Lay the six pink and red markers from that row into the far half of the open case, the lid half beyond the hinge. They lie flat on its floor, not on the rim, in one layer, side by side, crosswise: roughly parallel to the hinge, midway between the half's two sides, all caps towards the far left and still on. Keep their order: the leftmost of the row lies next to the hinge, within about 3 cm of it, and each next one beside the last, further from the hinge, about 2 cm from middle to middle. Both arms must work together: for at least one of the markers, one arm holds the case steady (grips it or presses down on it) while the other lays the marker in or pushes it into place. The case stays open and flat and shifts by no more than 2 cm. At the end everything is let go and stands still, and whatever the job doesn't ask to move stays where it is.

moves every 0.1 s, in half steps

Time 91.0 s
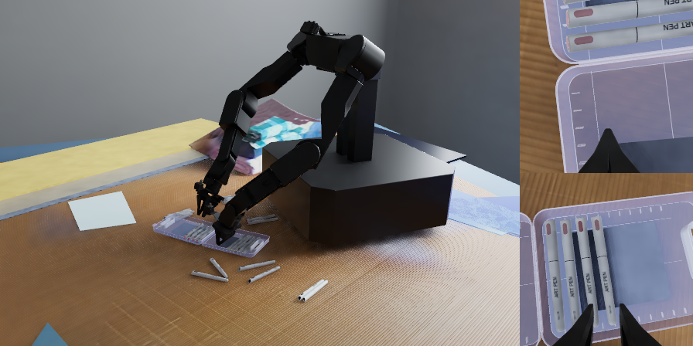C520 R446707691462583459419491558020e478608756 L463721658461590518553506585000e541629642

R559506509502514481500 L513510500
R559506509504516482500 L513510500
R557498512506522479500 L513510500
R559492509506522477500 L513510500
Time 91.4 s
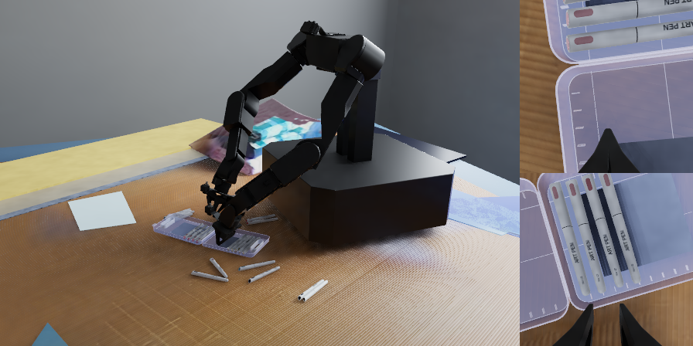C520 R456709694467590471427496568020e479610759 L463721658461590518553506585000e541629642

R559494509506522477500 L513510500
R567494492505520478500 L513510500
R574492477503518477500 L513510500
R558490472498510483500 L513510500
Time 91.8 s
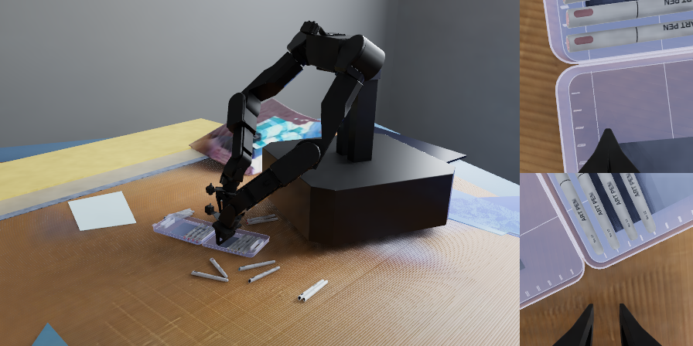C520 R467710696476595482438500579020e480612760 L463721658461590518553506585000e541629642

R556492475500510484500 L513510500
R557498499506520479500 L513510500
R562502506507524478500 L513510500
R567502502506524477500 L513510500
